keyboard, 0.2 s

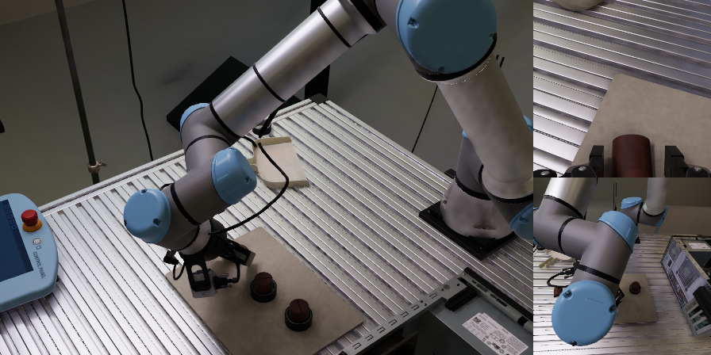R -61 863 877, 37 77 53, 83 -1 -56, 46. Camera 891, 0 62 79, 100 0 0

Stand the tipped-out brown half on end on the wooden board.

> x40
